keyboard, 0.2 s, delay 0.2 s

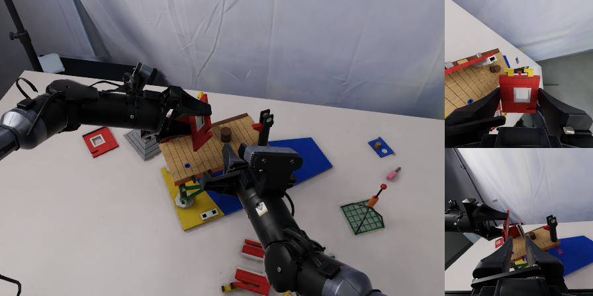R 23 471 355, -32 16 94, 90 36 24, 24. L -52 473 433, 87 43 24, 47 -87 -16, 71. Camera 734, 0 79 61, 100 0 0

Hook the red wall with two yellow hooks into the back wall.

R> a11 w2 i2 L> d2 r3 w1 k1 q1 l1 x41
